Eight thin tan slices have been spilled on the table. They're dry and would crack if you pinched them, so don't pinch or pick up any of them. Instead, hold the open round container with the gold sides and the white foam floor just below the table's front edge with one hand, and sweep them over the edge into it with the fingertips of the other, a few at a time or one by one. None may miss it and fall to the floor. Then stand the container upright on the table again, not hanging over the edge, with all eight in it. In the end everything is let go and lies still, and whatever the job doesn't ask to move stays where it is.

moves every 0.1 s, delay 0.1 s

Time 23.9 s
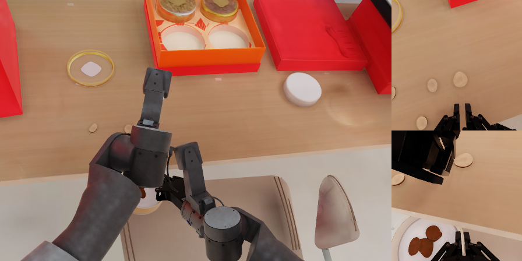C557 R509693331459563566589513543004e606640250 L500669350509582556599498487009e464609238

L504514546
L500517529
L497513512
L498504503
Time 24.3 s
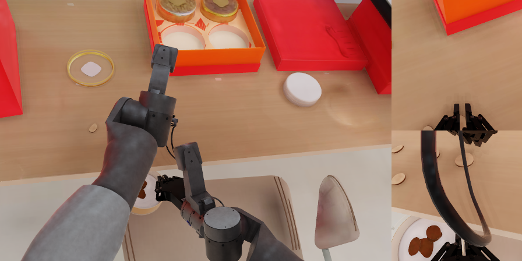C557 R509693331459563566589513543004e606640250 L502674363508582556599499487009e475602250

hold
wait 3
L499504499
L499508498
L499509494
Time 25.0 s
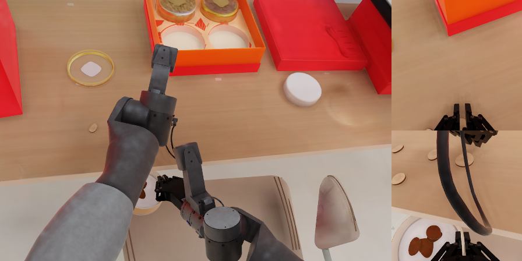C557 R509693331459563566589513543004e606640250 L502675363508582557599499487009e475602250

L498507490
L498504484
Re503499507 L499502479
Re504499508 L498502472
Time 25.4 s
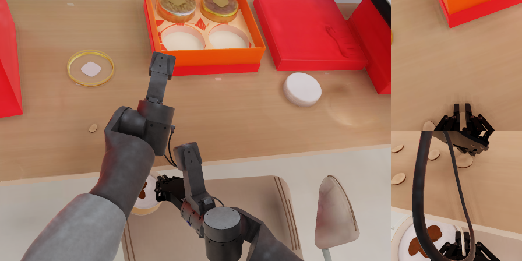C557 R509693330459564565589514543004e606640250 L500676358507582557599500487009e470605246

R501498503 L498502468
L498503465
L498503464
L498503464
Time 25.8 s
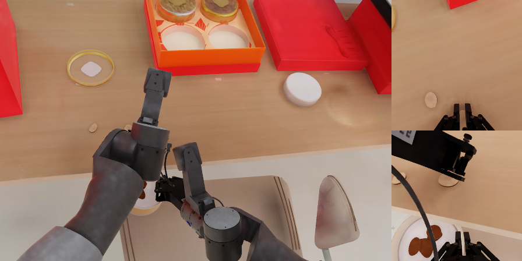C557 R509693331459564565589513543004e606639251 L499675346507582557599500487009e462610236

L498504465
L498504465
L497504464
Re503499507 L498504472
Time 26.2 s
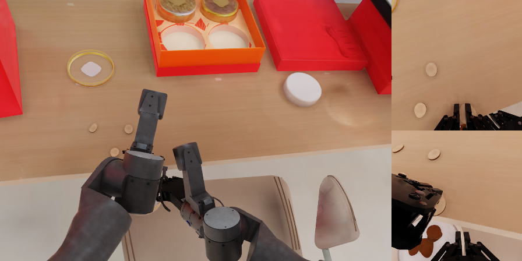C557 R509693331459564565589513543004e607639252 L497676333507582557599500487009e455613227

Re503499507 L499504481
L500496490
L500488496
R493501497 L492481508500497500500
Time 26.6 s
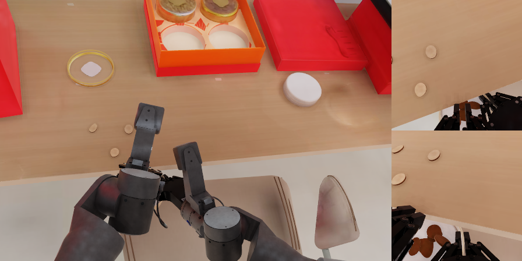C557 R509693331459563566589513543004e606639253 L497674328508582556599499487009e453614223

R486501496 L482478518501494500500
R473500494 L467486535501490500500
R464500493 L456498545500487500500
R467499494 L463509536500489501500
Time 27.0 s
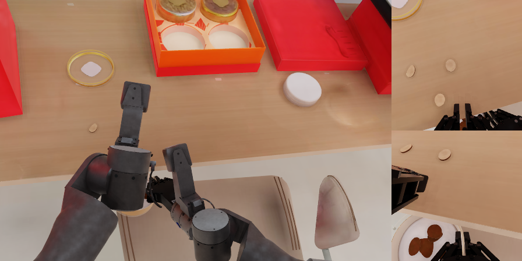C557 R500693329459564566589513543004e601639254 L485670339501582557600499500009e454612227

R477499496e483496512 L476516523500492500500
R490500499e494497512 L491513509500496500500
R496499501 L497505502
R502501502
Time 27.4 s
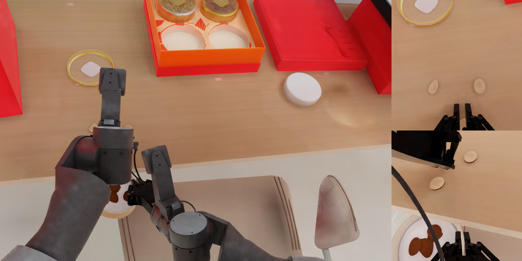C557 R494693328459563565589514543004e595638256 L479674345496582557600500507009e457611232

R502502501 L502501500
R502502501
R501501501
hold
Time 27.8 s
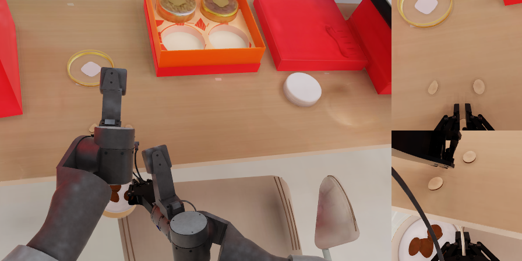C557 R494693328459564565589513543004e595638257 L479674345496582557600500507009e458611232

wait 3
L500504499
L500507498
L500507493
L500505490
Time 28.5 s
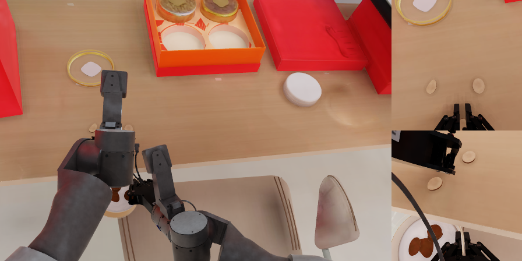C557 R494693328459564565589513543004e595638257 L480676344496582557600500507009e457612231

L500503484
L501501479
L501501475
L502501473
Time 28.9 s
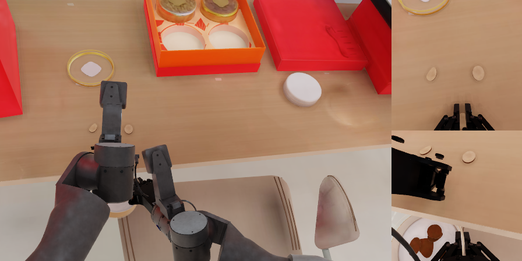C557 R494693328459564565589513543004e595638257 L480676337496582558600500507009e454613225

L502501472
L502501472
L501501478
L501501484
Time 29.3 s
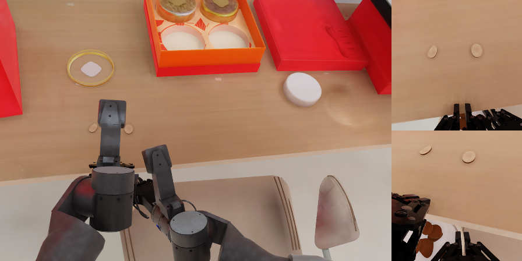C557 R494693328459564565589513543004e595638257 L481676327496582557600500507009e451615218

L500494492
L500486497
L501481512500505500500e500496508
L503478525500509500500e500489519
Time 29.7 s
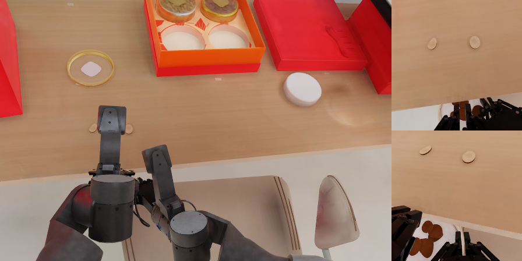C557 R494693328459564565589513543004e595638257 L482673326498583556600500503009e451614219

L505481547501513500500
L508486562501517501500
L507496567500510502500
L507502567500503501500
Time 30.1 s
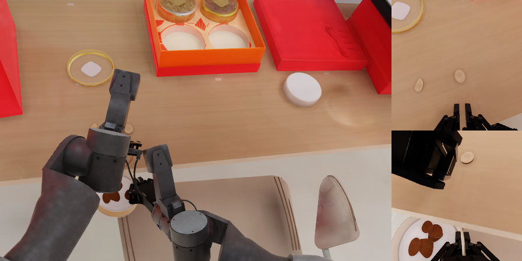C557 R494693329459564566589513543004e595638257 L486669347509582556599499485009e456606233

L506511548
L500515530
L498511513
L498503505
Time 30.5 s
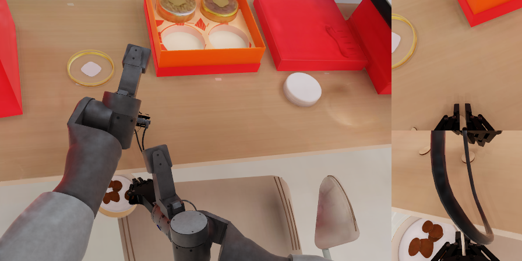C557 R494693329459564566589513543004e595638257 L489675361510582556599499484009e467601246

L498498502
L499498501
L499498501
L499498501
L499498501
